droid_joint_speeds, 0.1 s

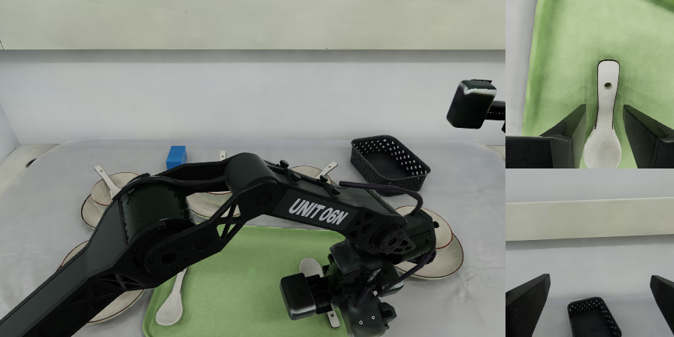R joints -1 64 31 31 3 2, 382 -329 353, 100 -3 -2, -3 -100 -4, 83. L joints -66 146 112 -54 -15 98, 238 -102 28, 24 7 -97, -28 96 0, 30. Camera -104 24 552, 81 1 -59, 2 -100 0

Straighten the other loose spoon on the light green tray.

[0.00, 0.00, 0.00, 0.00, 0.00, 0.00, 0.00, 0.01, 0.00, -0.04, 0.04, 0.00, 0.01, 0.67]
